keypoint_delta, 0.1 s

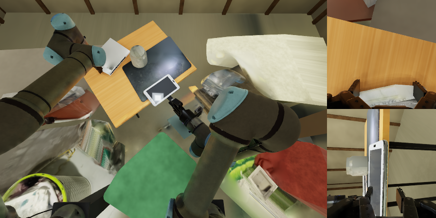R 48 747 288, -60 26 76, 16 97 -20, 42. L -393 750 498, 0 100 0, -75 0 66, 87. Camera 759, 1 95 31, 100 -1 0

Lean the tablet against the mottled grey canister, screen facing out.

R500500500501505499499496501 L504503528510500515491499485
